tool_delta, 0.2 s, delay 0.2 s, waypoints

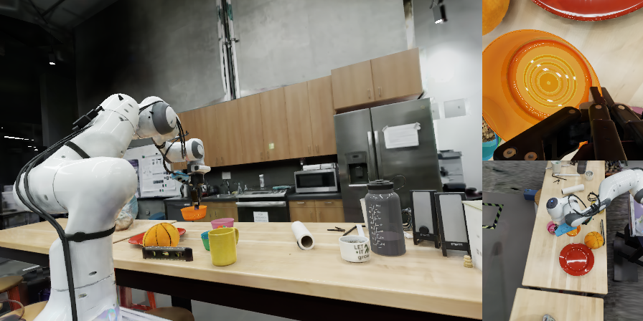R -231 161 1191, -4 97 -23, 5 23 97, 2. Camera 291, 0 -4 100, 99 11 0

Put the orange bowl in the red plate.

R621515510500512556498
